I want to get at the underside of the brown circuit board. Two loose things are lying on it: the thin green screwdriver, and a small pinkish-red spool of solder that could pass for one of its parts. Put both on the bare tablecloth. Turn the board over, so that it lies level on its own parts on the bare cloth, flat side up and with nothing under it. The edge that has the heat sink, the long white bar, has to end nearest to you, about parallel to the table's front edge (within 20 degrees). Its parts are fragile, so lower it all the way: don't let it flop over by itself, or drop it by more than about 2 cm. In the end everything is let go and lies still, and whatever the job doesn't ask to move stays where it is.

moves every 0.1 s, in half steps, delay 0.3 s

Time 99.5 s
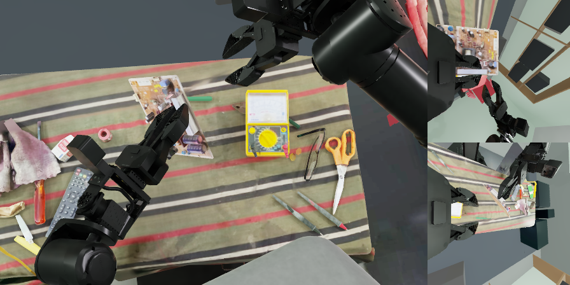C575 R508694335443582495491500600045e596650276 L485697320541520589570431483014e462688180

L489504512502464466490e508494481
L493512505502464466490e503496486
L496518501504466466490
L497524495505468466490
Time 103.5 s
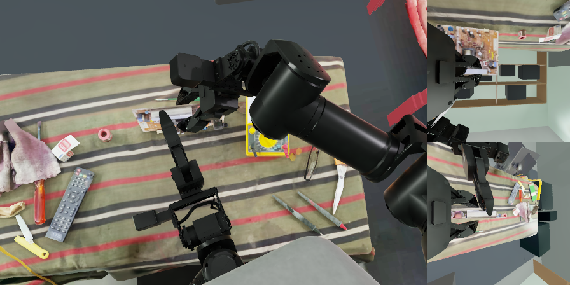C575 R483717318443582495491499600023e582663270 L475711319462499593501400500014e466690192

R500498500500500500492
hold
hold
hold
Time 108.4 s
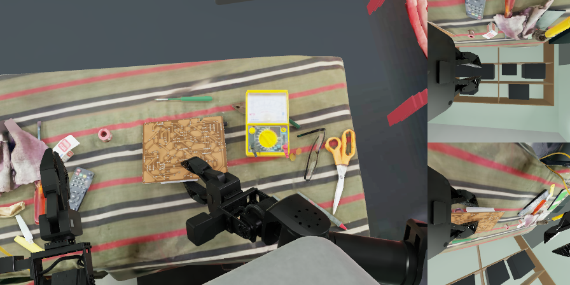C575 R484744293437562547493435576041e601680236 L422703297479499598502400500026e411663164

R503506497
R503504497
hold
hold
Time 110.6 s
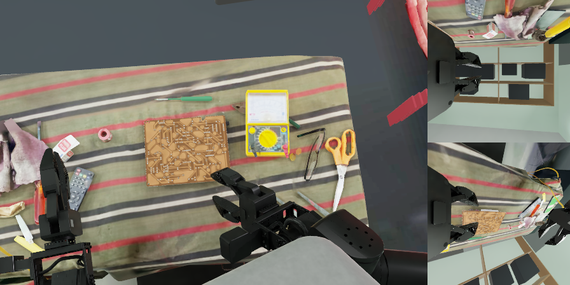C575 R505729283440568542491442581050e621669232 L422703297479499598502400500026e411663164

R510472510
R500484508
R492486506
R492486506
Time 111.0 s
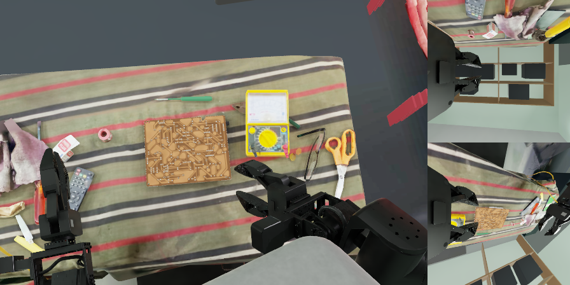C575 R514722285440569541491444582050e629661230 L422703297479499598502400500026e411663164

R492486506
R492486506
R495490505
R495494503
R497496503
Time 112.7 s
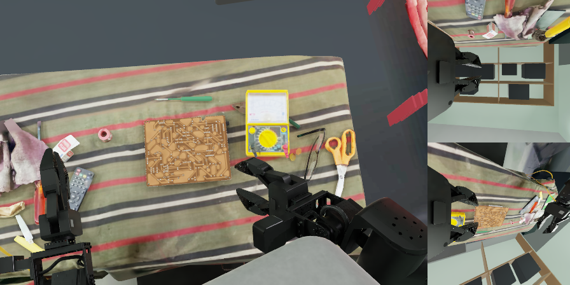C575 R514720285439568541492443582050e630661230 L422703297479499598502400500026e411663164

hold
hold
hold
hold
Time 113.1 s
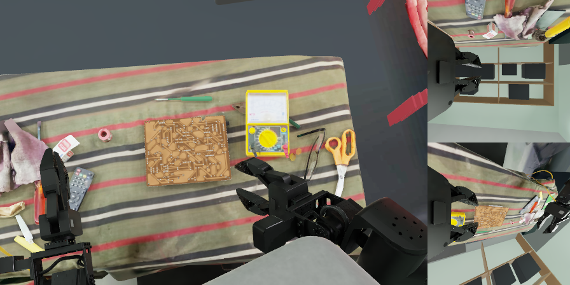C575 R514720285439568541492443582050e630661230 L422703297479499598502400500026e411663164

done
